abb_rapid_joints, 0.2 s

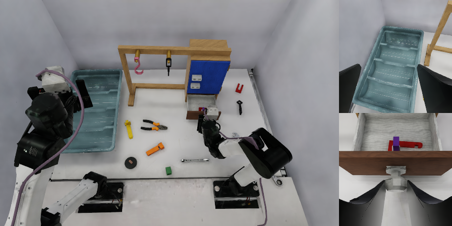R joints 32 88 18 46 31 14, 332 -191 63, 94 -2 -34, -3 -100 -1, 33. L joints -21 47 81 -45 -36 -1, 232 330 436, 95 28 -15, 27 -96 -8, 93. Camera -167 10 942, 53 -2 -85, -2 -100 1
T_ROB_R: MoveAbsJ [32.4,87.7,18.0,46.1,31.1,13.6], vmax, fine, tool0;
T_ROB_R: g_MoveTo 33.5;
T_ROB_L: MoveAbsJ [-20.7,47.2,81.5,-44.5,-36.3,-1.0], vmax, fine, tool0;
T_ROB_L: g_MoveTo 92.6;

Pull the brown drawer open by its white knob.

T_ROB_R: MoveAbsJ [32.5,87.7,18.0,46.1,31.4,13.8], vmax, fine, tool0;
T_ROB_R: g_MoveTo 47.1;
